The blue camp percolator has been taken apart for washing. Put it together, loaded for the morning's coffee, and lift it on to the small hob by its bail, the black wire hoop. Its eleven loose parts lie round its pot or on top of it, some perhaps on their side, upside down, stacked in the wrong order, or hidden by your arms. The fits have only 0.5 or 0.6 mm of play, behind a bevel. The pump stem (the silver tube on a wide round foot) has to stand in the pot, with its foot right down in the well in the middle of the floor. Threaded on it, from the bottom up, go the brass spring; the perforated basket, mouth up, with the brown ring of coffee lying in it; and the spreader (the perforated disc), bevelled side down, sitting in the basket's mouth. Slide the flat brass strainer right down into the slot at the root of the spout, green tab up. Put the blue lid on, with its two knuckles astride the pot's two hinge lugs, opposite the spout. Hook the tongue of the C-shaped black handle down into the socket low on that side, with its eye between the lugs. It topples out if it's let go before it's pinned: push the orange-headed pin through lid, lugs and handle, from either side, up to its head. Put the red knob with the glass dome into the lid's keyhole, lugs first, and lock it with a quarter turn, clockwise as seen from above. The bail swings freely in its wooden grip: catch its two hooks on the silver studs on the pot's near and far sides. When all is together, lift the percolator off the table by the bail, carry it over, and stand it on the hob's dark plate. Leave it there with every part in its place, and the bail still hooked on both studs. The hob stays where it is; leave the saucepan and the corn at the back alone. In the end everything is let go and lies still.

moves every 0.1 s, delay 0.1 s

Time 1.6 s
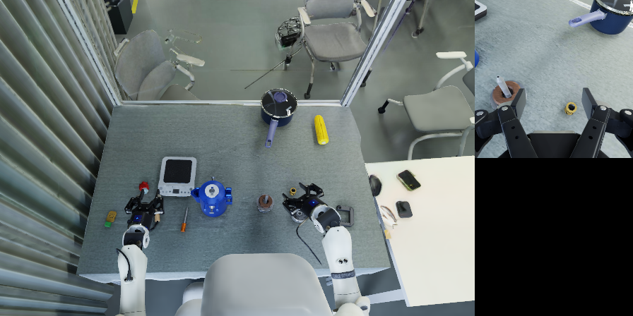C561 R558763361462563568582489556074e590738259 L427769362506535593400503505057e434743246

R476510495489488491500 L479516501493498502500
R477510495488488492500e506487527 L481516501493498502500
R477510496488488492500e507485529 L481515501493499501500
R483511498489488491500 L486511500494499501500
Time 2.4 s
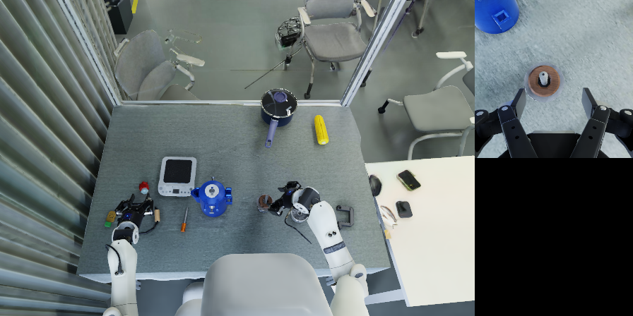C561 R542773356462587532559496581074e589730277 L416779362502549587400502501057e429741250

R496505502494494494500 L496505500497500501500
R497504503495494495500 L496505500496499501500
R495506501494493496500 L495507500495499501500
R496504501495495497500e501486516 L496504501497500501500
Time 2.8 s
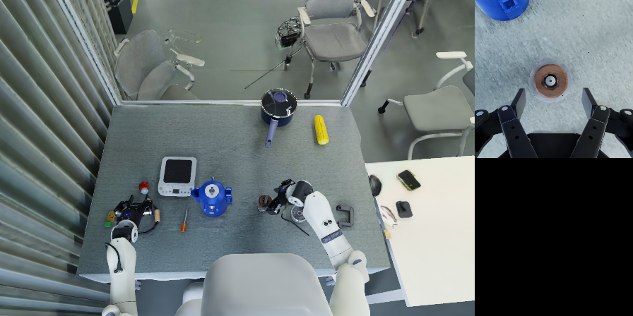C561 R541776356467592521551499586074e589725284 L415782362501554584400501500057e428741251

R496503502e505487511 L498502501
R501504504 L499502500498500501500
R499506502 L499503500
R498506502 L499502501498499500500
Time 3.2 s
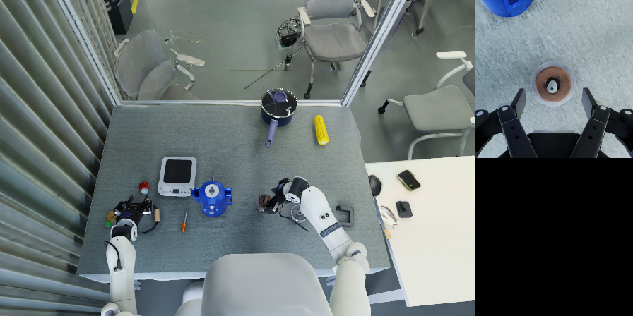C561 R540778357468593518549500587074e589722288 L414783362500556583400500500057e428740252

R497505501e503493506 L499502501
R498502501e504492506
R503500502
hold
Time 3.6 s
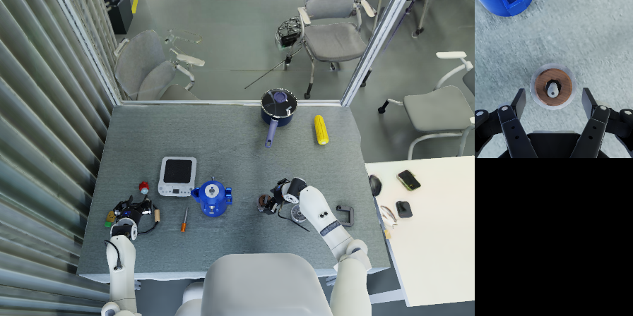C561 R539779357468593518549500587074e589721289 L414783362500557582400500500057e428740253

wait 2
R498504501
R497509502
R494513502
R493513503e494496508
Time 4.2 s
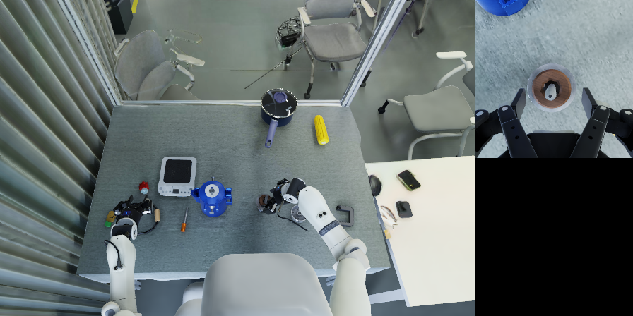C561 R538782358468593519549500587073e588721290 L414783362500557582400500500057e428740253

R494510502e497494508
R498506502
R500503501500500500477
R499501501500499500477
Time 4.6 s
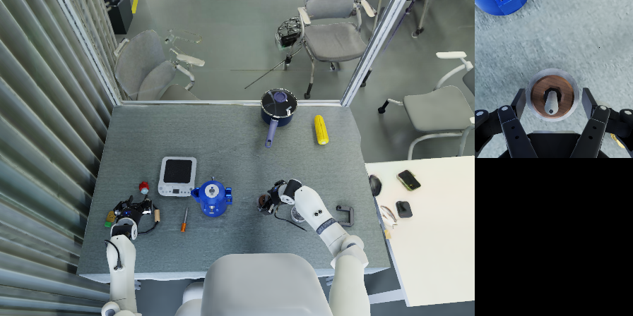C561 R537785358467593518549500587066e587720291 L414783362500557582400500500057e428740253

R499500501500499500484
hold
hold
hold
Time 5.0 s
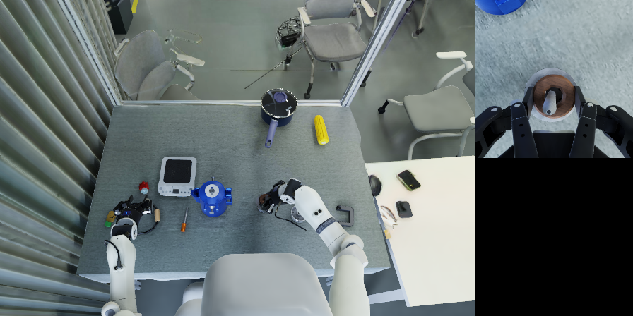C561 R537785358467593518549500587054e587719292 L414783362500557582400500500057e428740253

R499493500500500500506
R499486500
R501476501
R502470501
R502465502e514485505
